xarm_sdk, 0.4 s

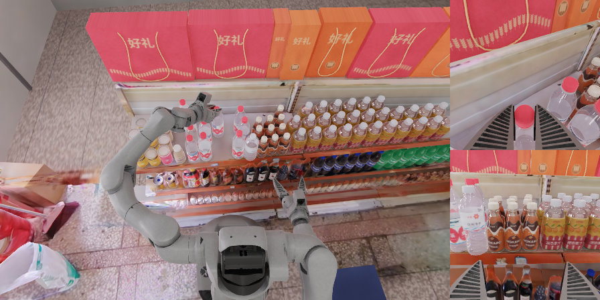R 359 -249 111, 94 3 -34, 3 -100 1, 119. L 682 83 235, 65 -40 -64, -52 -85 0, 30. Camera -140 42 1267, 50 0 -87, -1 -100 -1
right.set_servo_cartesian([358.6, -248.6, 110.5, 178.7, -70.0, 3.0])
right.set_gripper_position(843)
left.set_servo_cartesian([681.6, 82.6, 235.3, 179.8, -50.0, -31.5])
left.set_gripper_position(214)

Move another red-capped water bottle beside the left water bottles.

right.set_gripper_position(847)
left.set_servo_cartesian([692.1, 130.9, 232.7, 179.8, -50.2, -28.0])
left.set_gripper_position(128)
